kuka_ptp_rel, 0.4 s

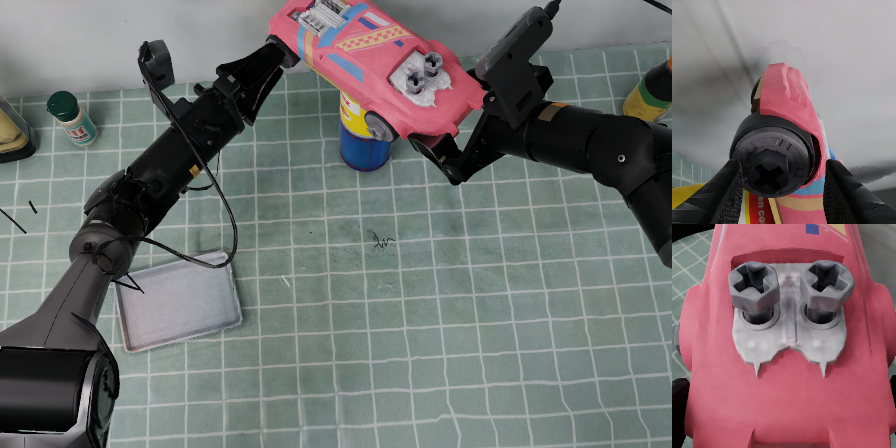R joints 12 96 -80 39 38 -53, 440 -106 251, 56 52 -64, 69 -73 0, 92. L joints -7 120 -74 50 -55 -116, 526 81 230, 68 -73 0, -15 -14 98, 37. Camera 91 49 953, 32 -3 -95, -10 -100 0

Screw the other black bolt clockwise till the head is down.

R: GRIP(82.2)
L: PTP_REL {A1 -0.19, A2 -0.12, A3 0.15, A4 -0.11, A5 0.22, A6 0.11}
L: GRIP(29.0)
